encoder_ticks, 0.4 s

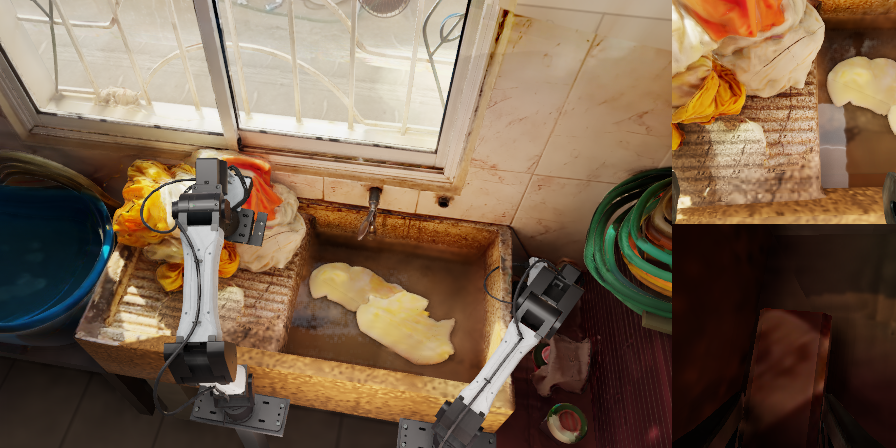R joints -32 152 95 -11 -33 -30, 486 -425 46, 56 30 -78, 16 -95 -25, 40. L joints 12 77 98 -83 6 12, 279 267 486, 48 -1 -88, -3 -100 0, 98. Camera -338 -43 1414, 58 10 -81, 16 -99 0
1685,3777,3125,1927,1668,1703,40,2181,2925,3167,1103,2121,2181,98

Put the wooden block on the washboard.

1627,3558,2889,2059,1683,1750,15,2181,2925,3167,1103,2121,2181,98
